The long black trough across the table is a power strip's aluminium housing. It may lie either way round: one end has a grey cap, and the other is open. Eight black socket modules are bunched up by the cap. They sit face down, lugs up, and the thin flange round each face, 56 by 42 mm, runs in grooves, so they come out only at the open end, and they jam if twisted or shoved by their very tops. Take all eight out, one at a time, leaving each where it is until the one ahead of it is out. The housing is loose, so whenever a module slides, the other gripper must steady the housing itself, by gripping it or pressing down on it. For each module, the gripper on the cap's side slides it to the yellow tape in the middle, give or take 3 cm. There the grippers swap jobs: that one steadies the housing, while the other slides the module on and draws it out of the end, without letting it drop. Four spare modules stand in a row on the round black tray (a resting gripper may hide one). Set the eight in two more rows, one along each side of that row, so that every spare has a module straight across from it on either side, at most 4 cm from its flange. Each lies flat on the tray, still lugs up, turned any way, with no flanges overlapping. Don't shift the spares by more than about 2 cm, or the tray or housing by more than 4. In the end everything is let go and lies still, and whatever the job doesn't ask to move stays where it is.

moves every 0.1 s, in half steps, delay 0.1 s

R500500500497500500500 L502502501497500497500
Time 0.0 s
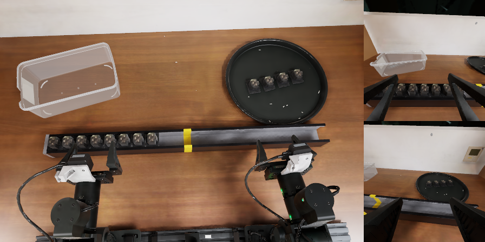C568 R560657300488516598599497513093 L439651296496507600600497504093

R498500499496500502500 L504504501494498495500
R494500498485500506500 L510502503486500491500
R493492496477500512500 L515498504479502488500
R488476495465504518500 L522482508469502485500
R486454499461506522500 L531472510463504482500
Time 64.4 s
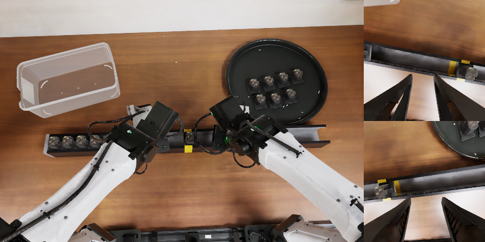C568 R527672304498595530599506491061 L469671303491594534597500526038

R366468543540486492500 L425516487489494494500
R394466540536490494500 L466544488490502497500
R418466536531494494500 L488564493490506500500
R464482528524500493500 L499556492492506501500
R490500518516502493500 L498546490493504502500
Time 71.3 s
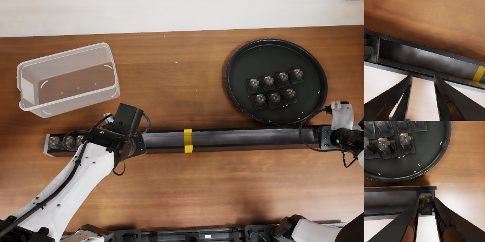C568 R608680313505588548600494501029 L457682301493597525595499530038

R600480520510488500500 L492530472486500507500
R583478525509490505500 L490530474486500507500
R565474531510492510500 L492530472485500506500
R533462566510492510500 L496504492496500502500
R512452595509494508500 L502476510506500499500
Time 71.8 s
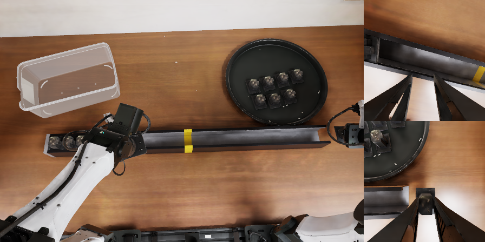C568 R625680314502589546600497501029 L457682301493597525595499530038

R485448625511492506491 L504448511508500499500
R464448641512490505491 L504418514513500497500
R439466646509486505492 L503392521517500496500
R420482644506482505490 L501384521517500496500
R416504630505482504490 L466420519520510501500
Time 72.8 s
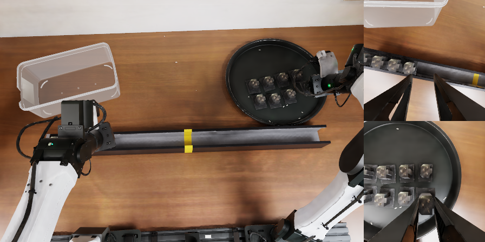C568 R605681356491587548598499521029 L439666306493590544597496525038

R499546494 L479524503505540509500
R499538494498500506490 L500544500497528503500
R498524499 L510540498494518501500
R497514500 L508530496496510499500
R497510500 L506508499
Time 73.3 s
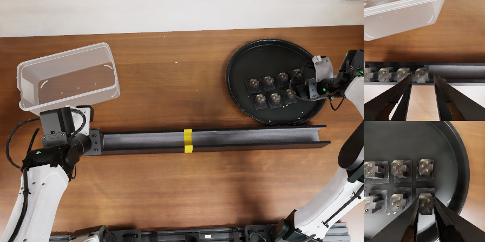C568 R605688356491588547598499520029 L431673307497588548600500505038

R498510499
R498510499
R498510499
R498510499
R498510499
R496508499
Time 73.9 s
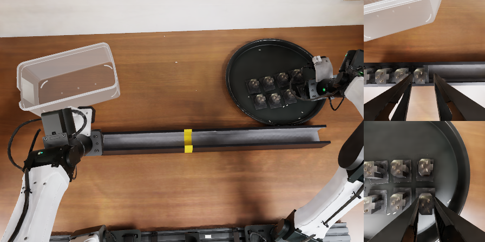C568 R605689356491588547598499520029 L431674307498588548600500503038

R494504501
R493500502
R493500502
R495500503
R496500502
R494500501
R493498502
R493498502
R495498503
R496496502
R495496503
R495496503
R495496503
R495498503
R495496503
R496498502
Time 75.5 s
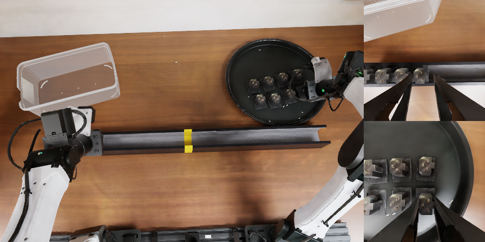C568 R605690356491588546598500520029 L431674307498587549600500503039

R496498502
R496498502
R496498502
R496498502
hold
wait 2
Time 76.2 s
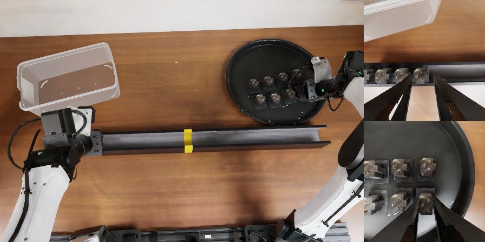C568 R605690356489588547598501521029 L431674307498587549600500503039

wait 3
R510502498
R518506494
R518514494502500501490
R515520494
R508518494500498500515
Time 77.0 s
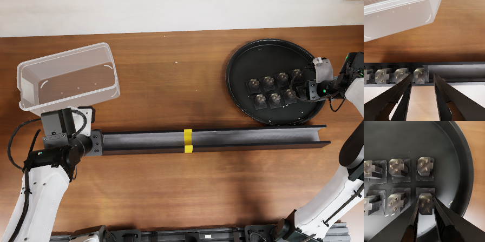C568 R606691356489587548598502520029 L431674307498587549600500503039

R501514493500496500515
R502508494500498500510
R502508494
R509470505505498497500 L497500500
R514434514512498492500
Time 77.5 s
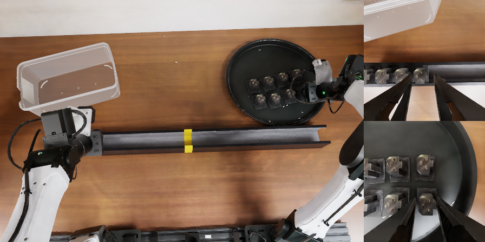C568 R606692356488587549598502520042 L431674307498587549600500503039

R514414514512498492500 L494500501
R513392516513498490500 L490500502
R512366520517500488500 L492502501
R508350522517500488500 L495502503
R481370495510506490500 L497510503
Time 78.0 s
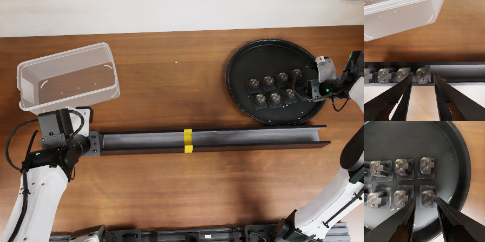C568 R605685354487588547598504520042 L430674307498587549600500504039

R459398468502510491500 L500520503
R423426433496518492500 L500532500
R397456407492526494500 L501542496
R389474390487532494500 L501542496
R392480385485538496500 L501538496
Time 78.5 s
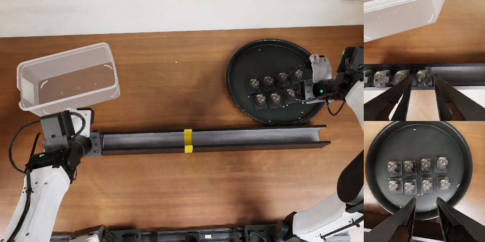C568 R590673343489589544599504515042 L429677308498586550600501503039

R397484383484542494500 L503526497
R399488383484544494500 L503518497
R401488387488546493500 L501512498
R406486388488548493500 L500510500
R415486399491548492500 L501510498
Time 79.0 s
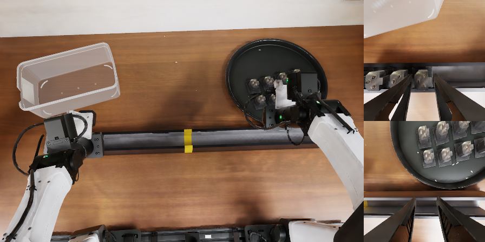C568 R561673318495595531600505499042 L430680307498587550600501503039

R426488413495548493500 L501510498
R459510446499540492500 L501510498
R485530472499532492500 L501510498
R506536492502524491500 L501510498
R513536500502514491500 L500508500
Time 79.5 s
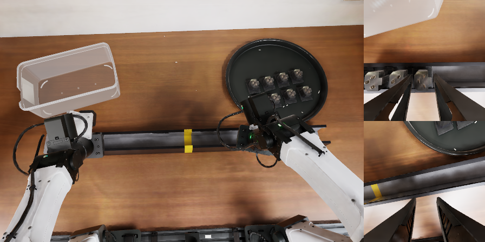C568 R546677303501597523598503480042 L430680307498587549600500503039

R516530500503508490500 L500506500
R516524500503504490500
R515516497502502488500
R517510496500502490500
R516512493499502489500
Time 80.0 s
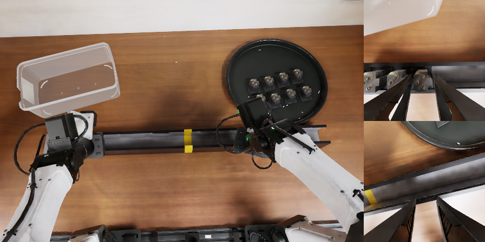C568 R546682303502597523597503476042 L430681307498587549600500503039

R518514491499500489500
R519518487496500489500
R520522483495500488500
R520522483495500488500
R520524483495500488500
R520524483495500488500
R520524483493500486500
R520524483493500486500
R520524483493500486500
R520524483493500486500
R520524483495500488500
R520524483493500486500
R520524483493500486500
R520524483493500486500 L498500499498498499488
R520524483495500488500 L498500499498498496488
R520524483493500486500 L506492502502496494494
R520524483493500486500 L513484503505494491500
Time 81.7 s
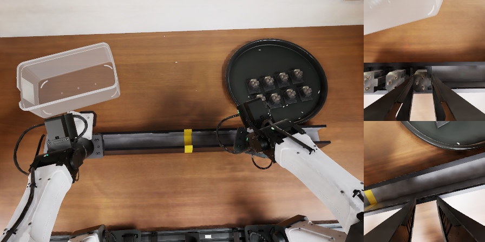C568 R546682303502597523597503476042 L430681307499587549600499503029

R520524483493500486500 L540480505506492492500
R520524483493500486500 L566478505508490494500
R520524483495500488500 L591478513507492495500
R520524483493500486500 L594478521505488497500
R520524483493500486500 L597478521505488497500
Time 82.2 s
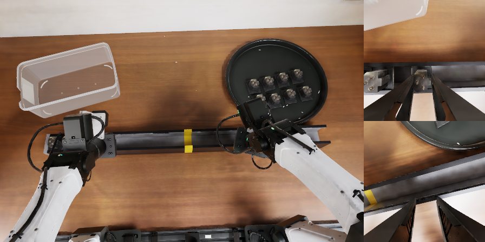C568 R546682303502597523597503476042 L438681307501587549600497503029

R520524483493500486500 L596478519505486497500
R520524483493500486500 L597476521508486496500
R520524483493500486500 L598476519508484496500
R520524483493500486500 L600476520508484496500
R520524483493500486500 L601476519508486496500
